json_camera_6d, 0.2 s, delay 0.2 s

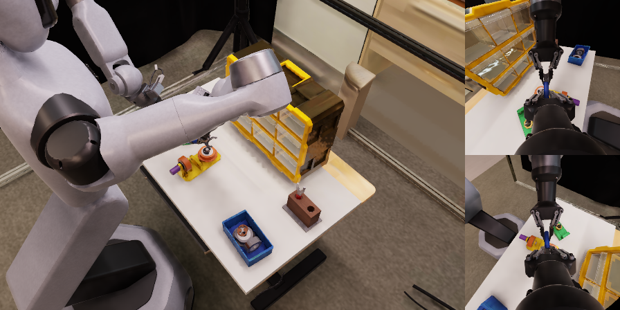R -110 -48 1326, -34 38 86, 38 -78 50, 18. L -137 -51 1342, 65 61 45, -38 78 -50, 18. Camera 1128, 0 -63 -78
{"right": {"position": [-0.110, -0.048, 1.326], "rotation": [-0.861, -0.494, -0.122, 0.377, -0.781, 0.499], "gripper": 0.018}, "left": {"position": [-0.137, -0.051, 1.342], "rotation": [0.656, -0.155, -0.739, -0.380, 0.778, -0.500], "gripper": 0.018}}

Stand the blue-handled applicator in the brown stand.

{"right": {"position": [-0.112, -0.048, 1.326], "rotation": [-0.858, -0.498, -0.127, 0.377, -0.779, 0.501], "gripper": 0.000}, "left": {"position": [-0.136, -0.051, 1.342], "rotation": [0.656, -0.155, -0.739, -0.381, 0.777, -0.501], "gripper": 0.040}}
